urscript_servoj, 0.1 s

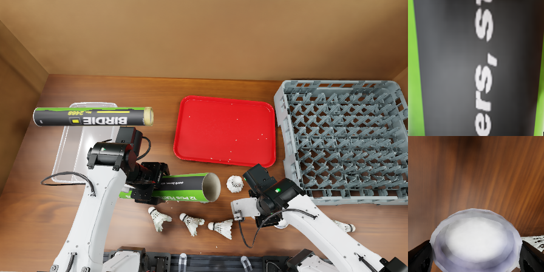R joints 33 79 50 -62 1 -68, 172 -136 93, -2 -2 -100, 98 19 -2, 67. L joints 0 81 72 -86 27 -81, 210 166 201, -9 -46 -88, 99 -16 -2, 67. Camera 75 54 891, 41 0 -91, 3 -100 1
servoj([0.5783, 1.3746, 0.8743, -1.0845, 0.0094, -1.1844]) # right
rq_move(72) # right
servoj([-0.0064, 1.4123, 1.2511, -1.4949, 0.4798, -1.4129]) # left
rq_move(71) # left

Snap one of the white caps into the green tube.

servoj([0.5795, 1.3606, 0.8844, -1.0884, 0.0099, -1.1830]) # right
rq_move(102) # right
rq_move(184) # left
